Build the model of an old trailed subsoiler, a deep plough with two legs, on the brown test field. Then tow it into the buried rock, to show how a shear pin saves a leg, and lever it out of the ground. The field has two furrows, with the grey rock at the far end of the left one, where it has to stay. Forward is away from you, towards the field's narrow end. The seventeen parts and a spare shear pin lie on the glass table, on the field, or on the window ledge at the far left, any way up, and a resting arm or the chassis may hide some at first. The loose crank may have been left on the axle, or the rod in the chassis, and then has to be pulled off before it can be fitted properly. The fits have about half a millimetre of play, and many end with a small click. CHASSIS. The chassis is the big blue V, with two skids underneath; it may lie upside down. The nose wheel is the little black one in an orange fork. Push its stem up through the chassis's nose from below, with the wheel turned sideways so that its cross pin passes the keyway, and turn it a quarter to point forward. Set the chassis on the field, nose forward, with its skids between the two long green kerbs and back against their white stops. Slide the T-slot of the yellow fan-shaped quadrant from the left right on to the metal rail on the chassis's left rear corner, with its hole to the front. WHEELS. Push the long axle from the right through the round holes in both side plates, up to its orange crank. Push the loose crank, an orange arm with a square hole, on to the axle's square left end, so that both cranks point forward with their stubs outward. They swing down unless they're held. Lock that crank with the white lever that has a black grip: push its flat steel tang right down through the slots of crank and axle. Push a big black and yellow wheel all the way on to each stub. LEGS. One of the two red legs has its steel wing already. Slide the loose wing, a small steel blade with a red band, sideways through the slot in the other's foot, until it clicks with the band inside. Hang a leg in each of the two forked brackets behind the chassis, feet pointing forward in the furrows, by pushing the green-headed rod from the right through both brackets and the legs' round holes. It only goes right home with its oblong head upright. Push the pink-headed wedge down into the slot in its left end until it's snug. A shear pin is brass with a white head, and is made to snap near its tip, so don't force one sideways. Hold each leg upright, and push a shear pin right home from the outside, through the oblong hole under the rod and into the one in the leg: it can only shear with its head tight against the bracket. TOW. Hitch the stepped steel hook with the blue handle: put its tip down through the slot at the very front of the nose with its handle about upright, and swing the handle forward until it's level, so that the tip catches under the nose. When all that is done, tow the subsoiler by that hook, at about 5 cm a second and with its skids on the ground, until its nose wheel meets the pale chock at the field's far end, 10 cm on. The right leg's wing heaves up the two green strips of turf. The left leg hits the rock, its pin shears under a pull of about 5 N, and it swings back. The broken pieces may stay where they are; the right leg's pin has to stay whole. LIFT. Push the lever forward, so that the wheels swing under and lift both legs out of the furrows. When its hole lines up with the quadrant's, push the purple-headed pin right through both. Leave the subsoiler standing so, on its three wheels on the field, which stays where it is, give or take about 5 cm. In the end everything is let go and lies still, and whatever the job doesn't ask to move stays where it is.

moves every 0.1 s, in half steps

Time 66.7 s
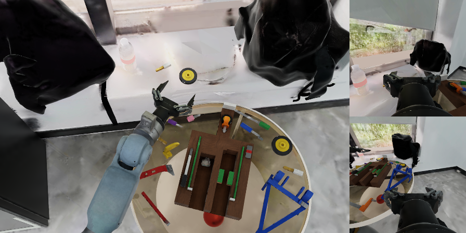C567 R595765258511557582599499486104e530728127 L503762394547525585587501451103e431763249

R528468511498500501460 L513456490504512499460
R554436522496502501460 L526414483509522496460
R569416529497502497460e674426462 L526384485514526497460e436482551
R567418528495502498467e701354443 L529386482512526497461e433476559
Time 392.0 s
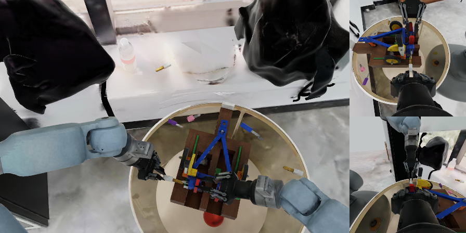C567 R512760309416550523527501596019e619674229 L490775316545589488473501404013e375677296

L515500488
L508500493e507490508
L505498496e507488508
hold
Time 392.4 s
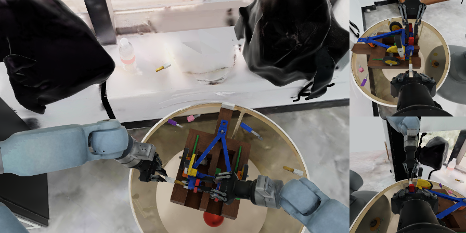C567 R512760309416550523527501596019e619674229 L491775315545588488474500403013e376676297

hold
L503498497
L504498499
hold
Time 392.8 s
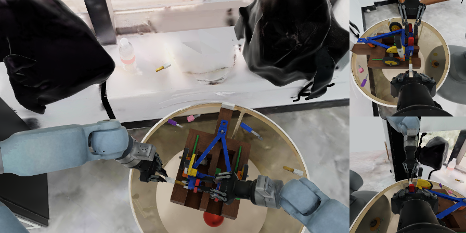C567 R512760309416550523527501596019e619674229 L491775315545588488474500404013e376676297

hold
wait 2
L500494500
L499490498501502497490
L499494498
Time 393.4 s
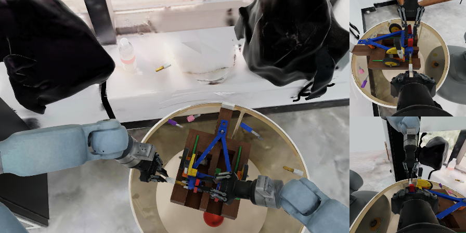C567 R512760309416550523527501596019e619674229 L492774315546588488473501404013e376676296

hold
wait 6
L506500500
L512500497499498498490
L513500495
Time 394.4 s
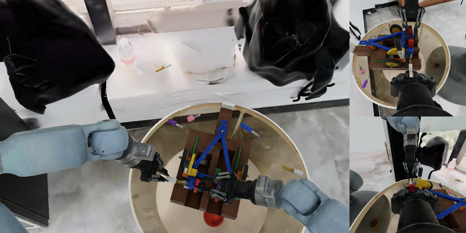C567 R512760309416550523527501596019e619674229 L493774315547587489474502404013e376676296

L510502494
L511500496
L509500496
L509500496e511486513
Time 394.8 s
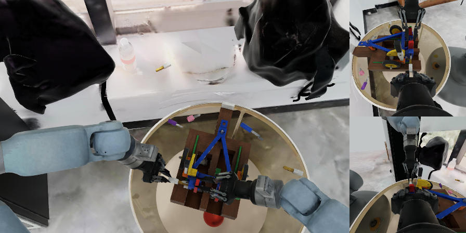C567 R512760309416550523527501596019e619674229 L494774314547587488474501403013e377676298

L511500496e513484512
L509500496
L511500496
L513500495
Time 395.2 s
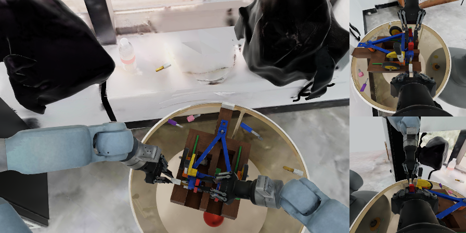C567 R512760309416550523527501596019e619674229 L496774314547587488474501403013e379674299

L513500495
L513500495
L511500496e513484512
L509500496e516480513
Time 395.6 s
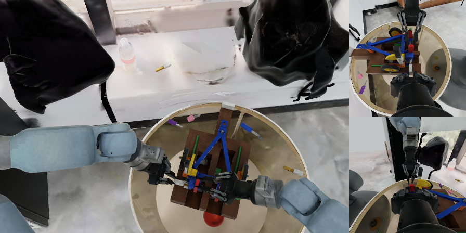C567 R512760309416550523527501596019e619674229 L498774313547587488474501403013e381673301

L507500497
L509500496
L509498496
L509500496
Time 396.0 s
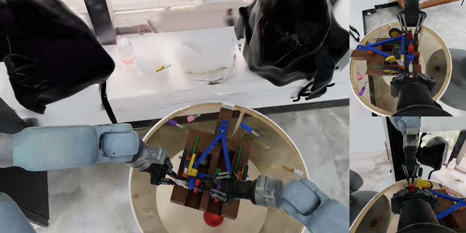C567 R512760309416550523527501596019e619674229 L500774313547587488474501403013e383671303

L511500496
L511500496e518482512
L511500496e518478512
L506500500
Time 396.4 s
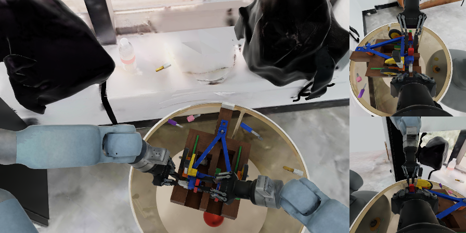C567 R512760309416550523527501596019e619674229 L502774312547587488474501404013e385669304

L506500498
L506500498
L506500498
L506500498e511482506
